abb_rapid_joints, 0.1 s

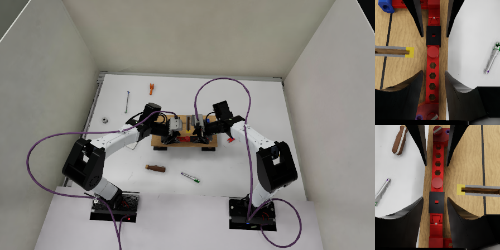R joints 25 99 64 -25 -55 -54, 289 -36 116, -8 86 -50, 100 9 0, 40. L joints -28 91 55 -12 47 41, 287 37 111, 6 -86 -51, -100 -7 1, 36. Camera -108 -23 984, 47 2 -88, 5 -100 0
T_ROB_R: MoveAbsJ [25.0,99.1,64.2,-25.4,-54.8,-54.5], vmax, fine, tool0;
T_ROB_R: g_MoveTo 39.9;
T_ROB_L: MoveAbsJ [-27.6,91.5,54.6,-11.6,46.7,40.6], vmax, fine, tool0;
T_ROB_L: g_MoveTo 35.8;

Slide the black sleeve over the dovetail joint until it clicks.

T_ROB_R: MoveAbsJ [25.5,99.9,62.8,-21.2,-53.7,-51.7], vmax, fine, tool0;
T_ROB_R: g_MoveTo 40.2;
T_ROB_L: MoveAbsJ [-28.4,92.6,53.5,-7.0,46.4,39.3], vmax, fine, tool0;
T_ROB_L: g_MoveTo 36.0;
